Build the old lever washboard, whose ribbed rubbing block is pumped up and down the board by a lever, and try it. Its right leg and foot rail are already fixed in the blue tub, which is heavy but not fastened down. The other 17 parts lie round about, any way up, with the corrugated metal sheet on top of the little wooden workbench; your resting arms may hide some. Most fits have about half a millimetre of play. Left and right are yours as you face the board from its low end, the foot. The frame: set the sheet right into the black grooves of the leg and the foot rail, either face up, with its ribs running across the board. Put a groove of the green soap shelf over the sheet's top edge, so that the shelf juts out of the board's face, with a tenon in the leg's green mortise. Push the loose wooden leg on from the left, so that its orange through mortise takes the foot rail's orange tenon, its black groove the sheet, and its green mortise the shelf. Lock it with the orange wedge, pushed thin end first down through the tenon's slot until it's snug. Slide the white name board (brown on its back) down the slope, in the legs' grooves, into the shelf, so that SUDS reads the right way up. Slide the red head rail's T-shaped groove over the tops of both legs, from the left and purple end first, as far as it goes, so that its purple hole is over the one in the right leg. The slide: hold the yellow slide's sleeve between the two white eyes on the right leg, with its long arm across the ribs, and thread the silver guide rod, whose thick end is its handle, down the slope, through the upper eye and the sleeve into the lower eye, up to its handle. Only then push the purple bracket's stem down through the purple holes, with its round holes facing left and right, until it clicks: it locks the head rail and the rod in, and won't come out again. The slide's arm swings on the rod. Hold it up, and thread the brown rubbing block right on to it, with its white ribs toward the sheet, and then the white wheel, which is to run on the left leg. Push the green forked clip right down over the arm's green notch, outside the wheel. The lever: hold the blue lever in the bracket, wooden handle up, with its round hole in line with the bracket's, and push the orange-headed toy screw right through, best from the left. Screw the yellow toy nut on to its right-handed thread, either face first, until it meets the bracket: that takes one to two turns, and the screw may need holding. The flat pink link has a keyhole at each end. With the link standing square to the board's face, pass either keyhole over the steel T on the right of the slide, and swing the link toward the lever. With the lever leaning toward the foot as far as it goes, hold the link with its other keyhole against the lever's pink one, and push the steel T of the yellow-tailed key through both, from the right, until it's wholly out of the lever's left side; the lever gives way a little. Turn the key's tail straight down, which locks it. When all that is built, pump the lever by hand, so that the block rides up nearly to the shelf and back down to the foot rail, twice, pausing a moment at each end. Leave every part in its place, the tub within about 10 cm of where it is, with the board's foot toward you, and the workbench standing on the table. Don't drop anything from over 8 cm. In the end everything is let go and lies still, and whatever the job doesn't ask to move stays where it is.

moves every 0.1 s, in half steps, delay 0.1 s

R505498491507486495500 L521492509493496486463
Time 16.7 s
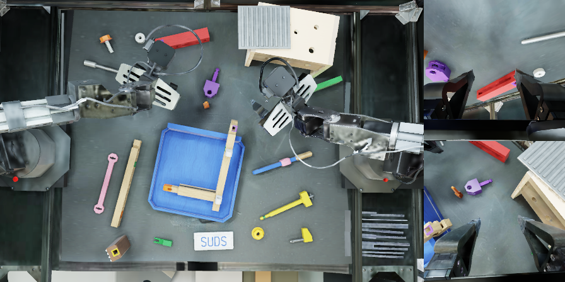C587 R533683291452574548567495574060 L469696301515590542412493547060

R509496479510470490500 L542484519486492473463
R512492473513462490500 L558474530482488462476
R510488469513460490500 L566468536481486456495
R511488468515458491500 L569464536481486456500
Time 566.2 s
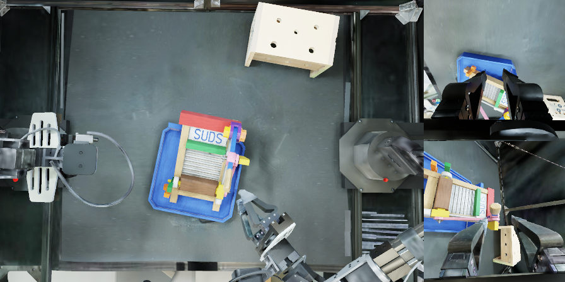C587 R518650231437543564501417556038 L436654250525597500500500600022

R544520525503464471500
R543524527501464470500
R543530530503466468500
R542534534504466470500
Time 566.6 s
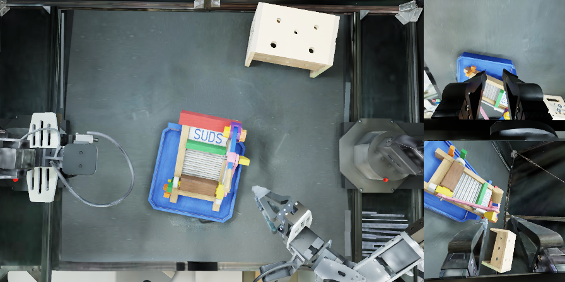C587 R525650234431554549475419553038 L436654250525597500500500600022

R542538534504466470500
R542540531503466468500
R543544530503466468500
R543548530501466467500
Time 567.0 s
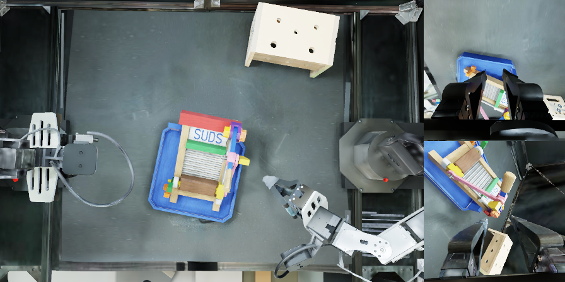C587 R532653239431564535451424543038 L436654250525597500500500600022

R543550527501466467500
R543554527501466467500
R543556527501466467500
R544560528501468467500
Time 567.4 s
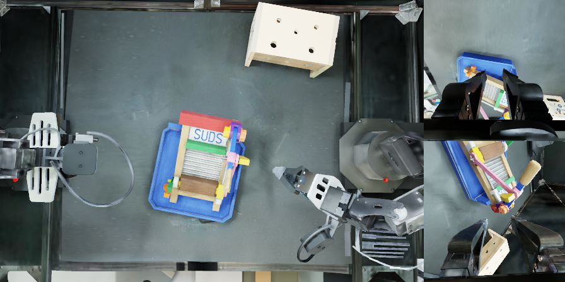C587 R539658243436574521431433528038 L436654250525597500500500600022

R544562525498468467500
R545564524497468466500
R542564521495470468500
R539562519496476471500
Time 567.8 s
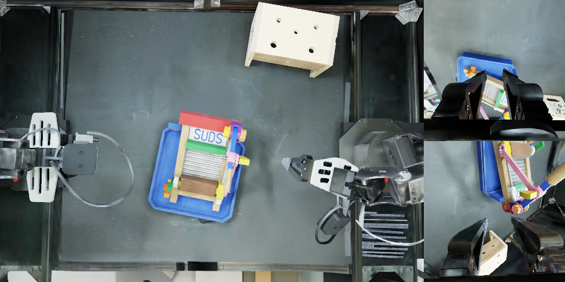C587 R546665248446584509417445510038 L436654250525597500500500600022

R533554514497480475500
R526548509498484477500
R523546506498488480500
R520542504497490482500
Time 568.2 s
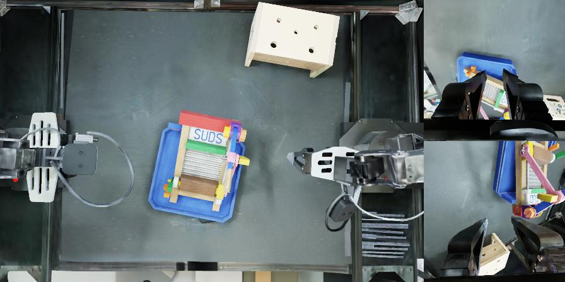C587 R549669251453588504412453499038 L436654250525597500500500600022

R519540505495492483500
R517540504495492483500
R517538504497494485500
R517540504497492485500
